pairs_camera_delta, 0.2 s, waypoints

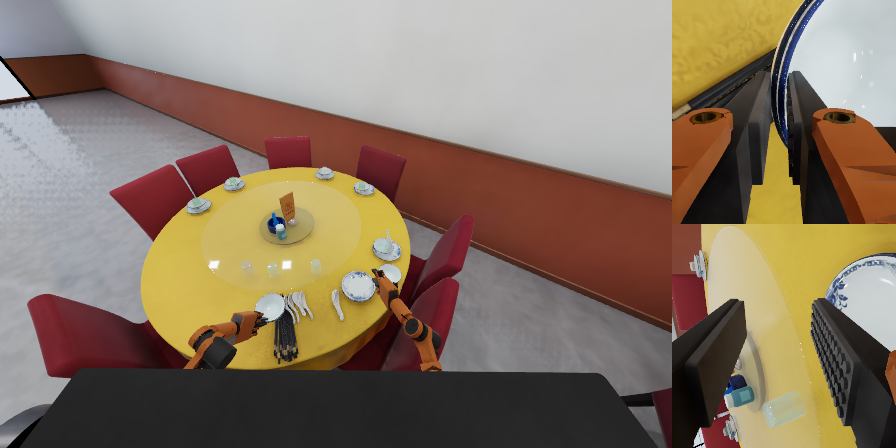R 167 220 919, -16 -23 96, 10 96 24, 35. L -275 369 814, 14 31 94, 25 -93 27, 8. Base. Camera 958, 1 -73 -68

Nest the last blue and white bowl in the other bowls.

R: position x=+6 y=+0 z=+3 rotation rx=-1.5 ry=-0.3 rz=-1.1 grip=+2 | L: position x=+0 y=+0 z=+0 grip=-7 | base forward=+0 left=+0 turn_left=+0.0
